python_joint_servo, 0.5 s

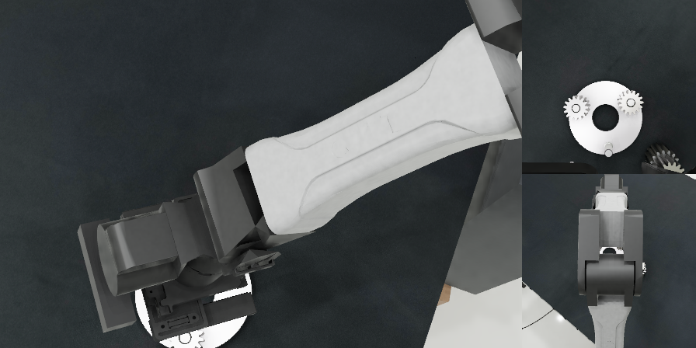R joints 37 123 84 -32 0 0, 341 260 118, 26 19 -95, 61 -79 0, 74. Camera 258 347 916, 9 -24 -97, -94 -34 0
arm.servo_j([0.653, 2.146, 1.472, -0.567, 0.001, -0.002])
arm.gripper.move(0.074)

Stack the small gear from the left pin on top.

arm.servo_j([0.740, 2.257, 1.581, -0.587, 0.000, 0.000])
